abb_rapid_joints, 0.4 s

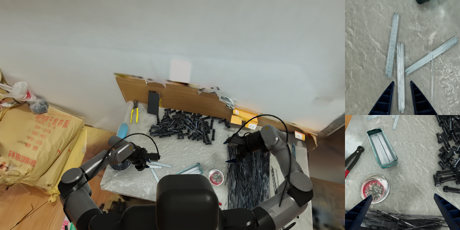R joints -46 -73 46 -65 59 -75 -6, 394 -311 172, 2 59 -81, 100 -4 0, 98. L joints -52 48 -59 -81 -92 -60 -29, 375 118 60, -4 -42 -91, -100 8 1, 24. Camera -12 15 1313, 49 -3 -87, -4 -100 2
T_ROB_R: MoveAbsJ [-45.9,-73.1,46.0,-65.5,59.3,-75.1,-5.7], vmax, fine, tool0;
T_ROB_R: g_MoveTo 97.7;
T_ROB_L: MoveAbsJ [-51.6,48.3,-59.5,-81.1,-92.2,-60.2,-28.5], vmax, fine, tool0;
T_ROB_L: g_MoveTo 23.5;

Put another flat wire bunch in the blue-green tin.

T_ROB_R: g_MoveTo 97.6;
T_ROB_L: MoveAbsJ [-51.1,49.3,-58.9,-80.3,-91.2,-60.3,-25.8], vmax, fine, tool0;
T_ROB_L: g_MoveTo 23.8;
